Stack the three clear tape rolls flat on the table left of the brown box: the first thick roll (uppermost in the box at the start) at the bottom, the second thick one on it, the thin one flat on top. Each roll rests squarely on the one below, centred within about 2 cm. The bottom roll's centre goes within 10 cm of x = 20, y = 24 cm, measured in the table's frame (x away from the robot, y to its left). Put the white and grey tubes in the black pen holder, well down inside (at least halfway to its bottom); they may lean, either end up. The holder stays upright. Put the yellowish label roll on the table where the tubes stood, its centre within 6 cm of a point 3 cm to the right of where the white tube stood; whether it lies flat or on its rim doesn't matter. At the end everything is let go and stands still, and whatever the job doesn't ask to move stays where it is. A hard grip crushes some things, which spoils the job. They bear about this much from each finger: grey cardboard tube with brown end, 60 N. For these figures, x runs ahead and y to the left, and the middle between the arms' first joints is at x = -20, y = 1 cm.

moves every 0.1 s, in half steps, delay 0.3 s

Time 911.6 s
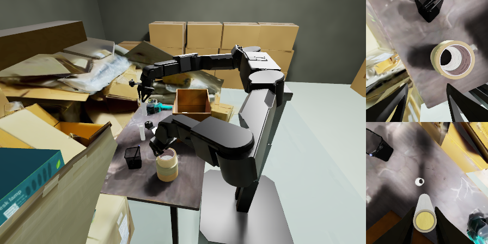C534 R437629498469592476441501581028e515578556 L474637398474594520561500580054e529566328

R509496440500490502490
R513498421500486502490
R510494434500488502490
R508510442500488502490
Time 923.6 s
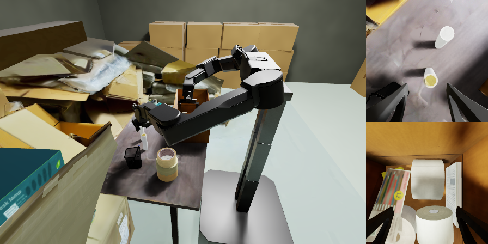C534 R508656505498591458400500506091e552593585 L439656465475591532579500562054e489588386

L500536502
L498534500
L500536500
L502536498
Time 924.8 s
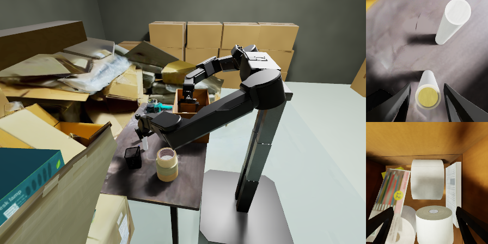C534 R508656505497591458400500506091e552593585 L441672466475591531579501561045e490596390

L498494502500500500485
L498498500500500500485
L500498500500500500492
L500498500500500500492
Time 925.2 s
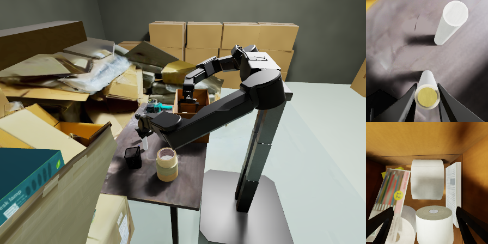C534 R508656505497591458400500506091e552593585 L441672466475591532579500561027e490596390

L500474502500500500492
L500452500
L499420508
L492402503
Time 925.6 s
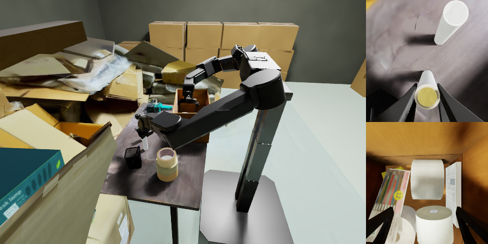C534 R508656505497591458400500506091e552593585 L441672466475592531579500562027e490596390

L494388501
L501382504e498460470
L500376502503504504490e500460470
L496376499505502505490
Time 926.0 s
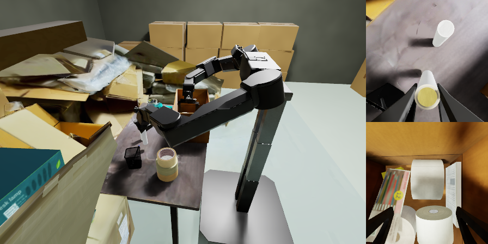C534 R508656505497591458400500506091e552593585 L441659466476592531578500562027e489590387

L489384469503498504490
L484392446501496504490
L480426430501492504490
L481454428501490504490
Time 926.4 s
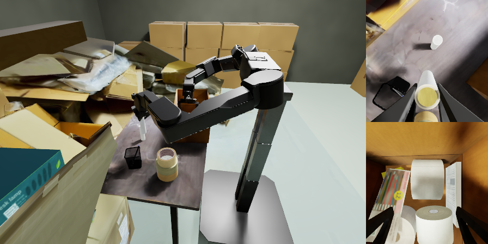C534 R508656505497591458400500506091e552593585 L441637465477592532579499562027e489582381

L488470431500490502490
L488474431500490500490
L482470430500492502490
L481474426500492502490
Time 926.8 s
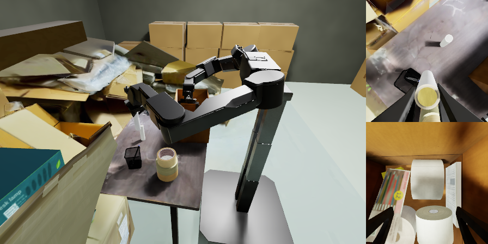C534 R508656505497591458400500506091e552593585 L437625452474592530575500567027e492575372

L487484451500492502490
L482496450500492502490
L480504450500492502490
L481506454498492500490
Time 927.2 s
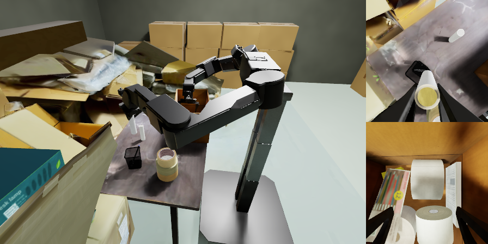C534 R508656505497591458400500506091e552593585 L434621439472592529571499571027e495573363

L481522466498492500490
L487532492
L494542501
L496542501
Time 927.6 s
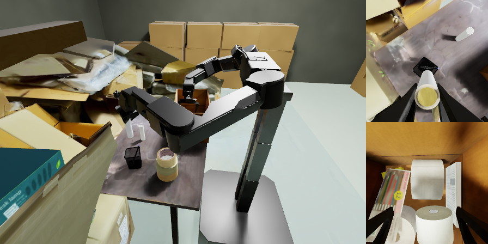C534 R508656505497591458400500506091e552593585 L432621432470591528568500573027e497573360

L497534505
L499530504
L499530504
L500526502
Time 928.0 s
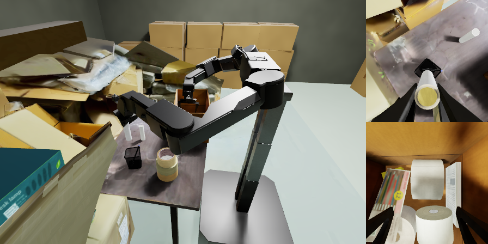C534 R508656505497591458400500506091e552593585 L430625432469591529567500574027e497575360

L500526502
L498528502
L498530502
L502526502
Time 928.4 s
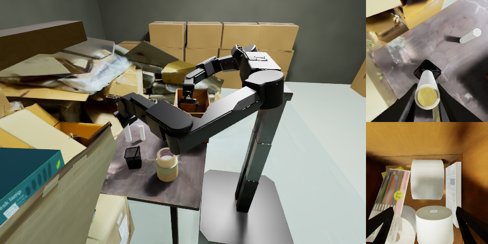C534 R508656505497591458400500506091e552593585 L429627433469591529567499574027e497576361

L502518500
L502514498
L502514498
L502514498
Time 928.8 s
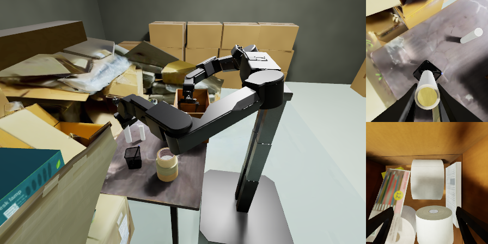C534 R508656505497591458400500506091e552593585 L429629433469591528567499574027e496577362

L502512500
L500508502
hold
hold
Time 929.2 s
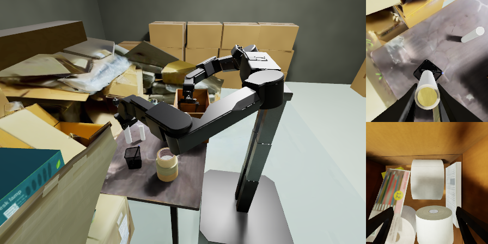C534 R508656505497591458400500506091e552593585 L429631433469591527567500574027e496577362

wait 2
L498520500
L498538502
L500552502
L501552504
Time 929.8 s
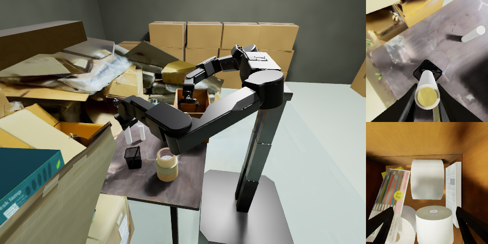C534 R508656505497591458400500506091e552593585 L429631433469591528567500574027e496577363

L494548503
L494546503
L494548503
L494546503
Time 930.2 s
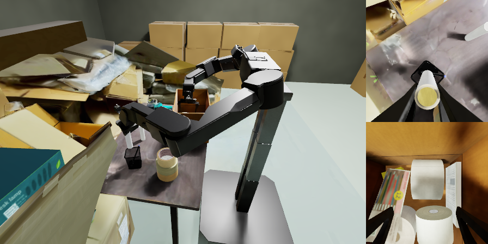C534 R508656505497591458400500506091e552593585 L428641434469591528567500574027e496581364

L494544503
L494544503e500530514
L494544501e500532514
L494542503
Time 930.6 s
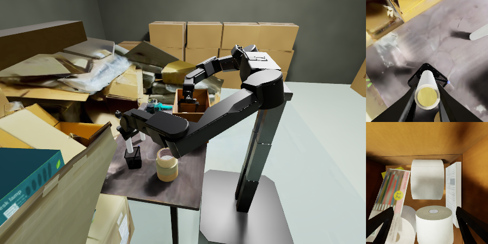C534 R508656505497591458400500506091e552593585 L427650435469591528567500574027e495586367

L492536501
L490534501
L494540501
L496540501
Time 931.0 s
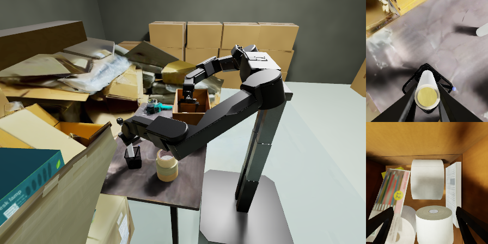C534 R508656505497591458400500506091e552593585 L427659435470591527568501574027e495591371

L498524498
L499508496
L498496498500500500514
L498496500500500500513
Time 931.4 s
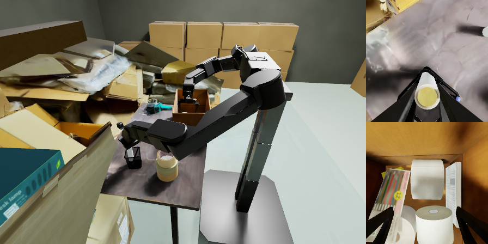C534 R508656505497591458400500506091e552593585 L426667436470591527567500574027e494594373

L496496501500500500511
L496496501
L496494501
L498496502
